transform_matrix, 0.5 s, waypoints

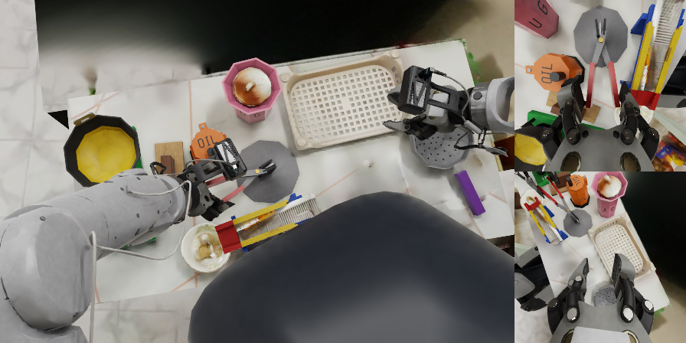R 327 -321 210, 48 57 -67, 77 -64 0, 43. L 359 13 93, 4 -51 -86, -100 -6 -1, 62. Camera 181 19 1011, 19 -9 -98, -44 -90 0
right matrix: 0.427 0.767 0.479 0.327 0.511 -0.642 0.572 -0.321 0.746 0.000 -0.666 0.210; gripper: 0.043
left matrix: 0.044 -0.998 0.039 0.359 -0.855 -0.058 -0.515 0.013 0.516 -0.010 -0.856 0.093; gripper: 0.062

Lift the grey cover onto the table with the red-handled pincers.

right matrix: 0.427 0.767 0.478 0.327 0.512 -0.641 0.572 -0.321 0.745 0.001 -0.667 0.210; gripper: 0.044
left matrix: 0.054 -0.998 0.010 0.356 -0.846 -0.052 -0.530 0.028 0.530 0.020 -0.848 0.140; gripper: 0.060
